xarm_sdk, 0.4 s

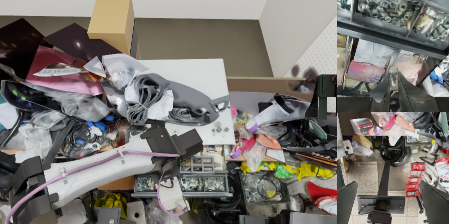R 273 -347 1467, 49 2 -87, 4 -100 -1, 87. L 170 75 1270, -2 -2 -100, -38 92 -1, 9. Camera -8 46 1953, 47 2 -88, 5 -100 1
right.set_servo_cartesian([272.6, -347.4, 1466.7, -179.6, -29.3, 2.0])
right.set_gripper_position(850)
left.set_servo_cartesian([169.8, 74.6, 1269.9, -179.6, -1.5, -157.4])
left.set_gripper_position(92)

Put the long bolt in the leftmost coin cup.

right.set_servo_cartesian([272.7, -347.3, 1466.8, -179.6, -29.3, 2.0])
left.set_servo_cartesian([107.5, 104.7, 1241.5, -187.9, -13.1, -155.8])
left.set_gripper_position(26)
